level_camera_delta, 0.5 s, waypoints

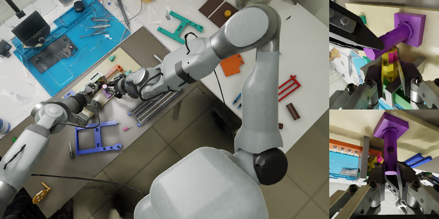R -235 990 364, -69 70 21, -29 0 -96, 18. L -266 1010 383, 30 67 67, -50 71 -49, 19. Camera 1074, 0 96 26, 100 0 0

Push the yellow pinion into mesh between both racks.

R500500497500535500482 L500500500500500500481
